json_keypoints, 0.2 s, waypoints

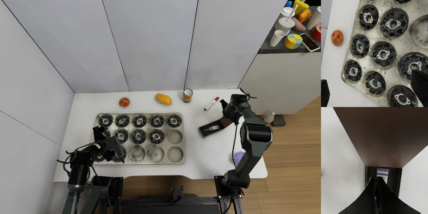R 368 -358 110, 9 -2 -100, -92 -38 -7, 0. L 189 278 267, 62 -14 -77, -76 -34 -56, 93. Camera -111 17 1082, 50 2 -87, -1 -100 -3
{"right": {"points": [357.5, -354.9, 229.1, 377.6, -354.0, 110.3, 359.1, -361.5, 108.8]}, "left": {"points": [114.3, 295.2, 359.5, 146.5, 259.4, 236.0, 232.1, 297.4, 298.7]}}

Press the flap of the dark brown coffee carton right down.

{"right": {"points": [367.8, -401.0, 285.5, 391.5, -403.0, 167.5, 373.1, -410.5, 165.6]}, "left": {"points": [114.9, 295.5, 360.1, 146.6, 259.8, 236.4, 232.6, 297.0, 299.1]}}
